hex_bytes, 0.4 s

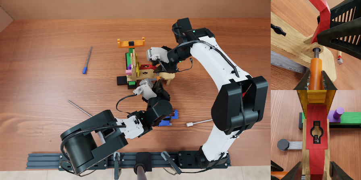R 86 654 316, -59 81 -4, -8 -1 100, 35. L 100 680 256, 21 28 94, 70 -71 6, 13. Camera 787, 0 95 31, 100 0 0

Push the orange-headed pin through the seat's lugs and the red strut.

8008008008008008009EA82880085F80080280BFE5
